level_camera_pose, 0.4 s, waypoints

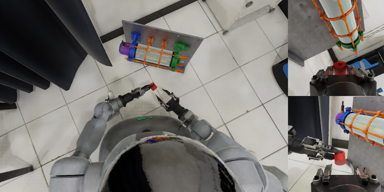R 86 1008 207, -62 37 69, 73 -5 68, 47. L 39 1017 249, 87 6 49, 25 -91 -33, 34. Camera 1268, 0 98 18, 100 0 0
R522752302438537569573495568047 L510754312587506549525409467034

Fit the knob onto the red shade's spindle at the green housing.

R515755309438536569573495568048 L510754312587506549525409467000
